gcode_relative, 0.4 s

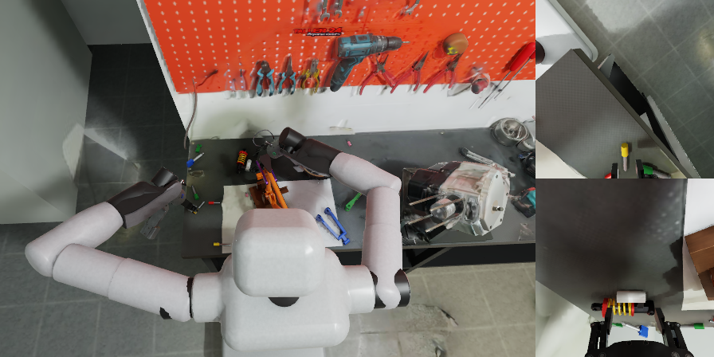R 545 56 52, 20 53 -82, -96 28 -5, 56. L 362 289 56, 15 -11 -98, 60 80 0, 24. Camera -117 42 1152, 47 -3 -88, -5 -100 1

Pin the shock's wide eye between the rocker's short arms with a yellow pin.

T1 G91 G1 X2.8 Y3.3 Z-5.8 A-0.1 B-0.1 C0.0 S56.4
T2 G91 G1 X0.0 Y0.0 Z0.0 A0.0 B0.0 C0.0 S23.1
